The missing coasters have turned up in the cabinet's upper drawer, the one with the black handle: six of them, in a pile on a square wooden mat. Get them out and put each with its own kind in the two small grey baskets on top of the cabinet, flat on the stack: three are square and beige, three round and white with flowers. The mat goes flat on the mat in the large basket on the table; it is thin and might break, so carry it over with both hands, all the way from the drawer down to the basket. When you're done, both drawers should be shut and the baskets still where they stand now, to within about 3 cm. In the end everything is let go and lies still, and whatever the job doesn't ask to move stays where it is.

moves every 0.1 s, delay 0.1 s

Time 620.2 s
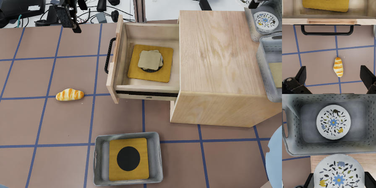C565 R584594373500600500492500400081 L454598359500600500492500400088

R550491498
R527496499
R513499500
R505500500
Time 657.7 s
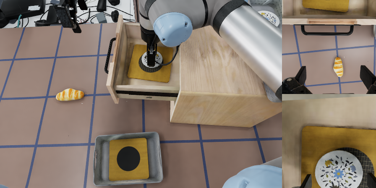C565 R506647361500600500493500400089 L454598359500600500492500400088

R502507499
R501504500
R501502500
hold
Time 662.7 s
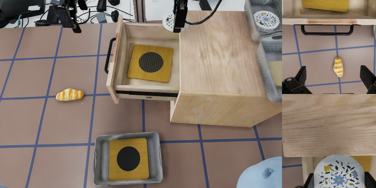C565 R530606367500600500492500400081 L454598359500600500492500400088

R611472522
R635466517
R603474510
R620469504
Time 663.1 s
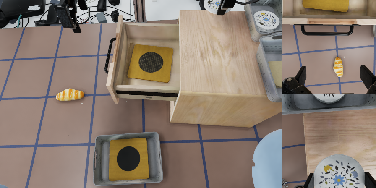C565 R564598374500600500492500400081 L454598359500600500492500400088

R621469497
R608473494
R580479493
R550486494
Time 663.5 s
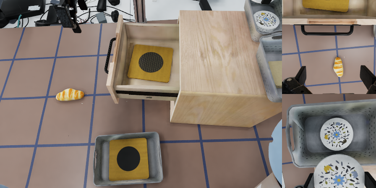C565 R587592374500600500492500400081 L454598359500600500492500400088

R527492496
R513495498
R506497499
R502498499
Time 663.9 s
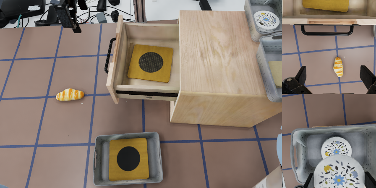C565 R597590373500600500492500400081 L454598359500600500492500400088

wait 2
R498501500
R498501501
R498501501
R498501501
hold
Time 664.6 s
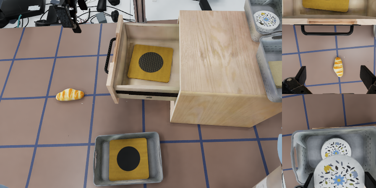C565 R597589373500600500492500400081 L454598359500600500492500400088

hold
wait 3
R502508501
R506525503
R509548503
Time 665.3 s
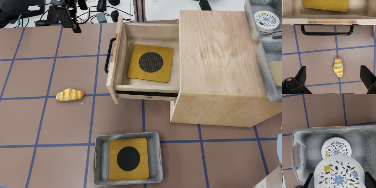C565 R597590373500600500492500400081 L454598359500600500492500400088

R512568501
R512577497
R510569495
R507550494
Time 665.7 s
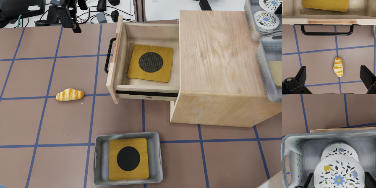C565 R599604374500600499493499400081 L454598359500600500492500400088

R505530495
R503515496
R502506498
R501501498
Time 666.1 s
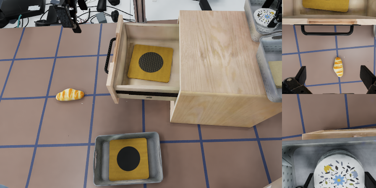C565 R600614373500600499493499400081 L454598359500600500492500400088

hold
hold
hold
hold
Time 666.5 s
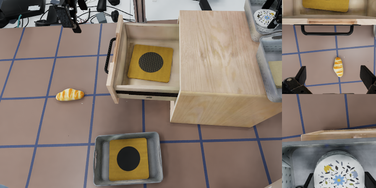C565 R600615373500600500492500400081 L454598359500600500492500400088

hold
hold
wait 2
R500500501500500500514
R500500501500500500508
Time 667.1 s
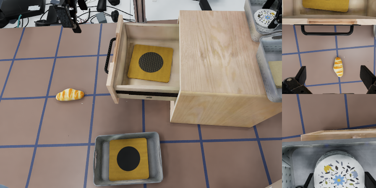C565 R601614372500600500492500400081 L454598359500600500492500400088

R500494501500500500508
R500488501500500500508
R496474500
R493462499
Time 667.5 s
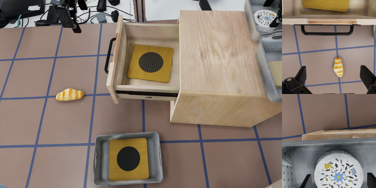C565 R601612373500600500492500400089 L454598359500600500492500400088

R484450498
R476443498
R474446498
R474451498
